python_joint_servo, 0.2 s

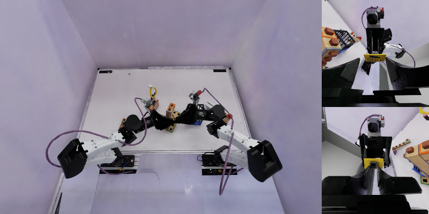R joints 27 62 24 53 -60 69, 153 -44 266, 4 99 12, 56 8 -83, 21. L joints -52 60 23 44 17 -60, 154 -15 259, 36 -92 13, -54 -9 83, 81. Camera -178 27 953, 51 1 -86, 0 -100 -2
right.servo_j([0.473, 1.077, 0.416, 0.925, -1.040, 1.208])
right.gripper.move(0.021)
left.servo_j([-0.902, 1.047, 0.407, 0.775, 0.293, -1.042])
left.gripper.move(0.081)

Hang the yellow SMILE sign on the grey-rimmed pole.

right.gripper.move(0.000)
left.servo_j([-0.908, 1.046, 0.416, 0.789, 0.282, -1.046])
left.gripper.move(0.082)
